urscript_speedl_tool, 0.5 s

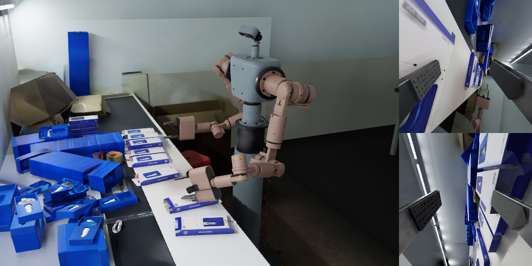R -211 761 2128, -95 -1 -31, -1 100 0, 81. L -81 795 1457, -77 40 50, -34 -91 22, 82. Camera 874, 0 34 94, 100 0 0

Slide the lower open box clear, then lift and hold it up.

speedl(in_tool([0.000, 0.000, 0.000, 0.00, 0.00, 0.00]), a=5) # right
rq_move(1) # right
speedl(in_tool([-0.024, -0.012, -0.028, 0.01, -0.01, 0.02]), a=5) # left
rq_move(0) # left
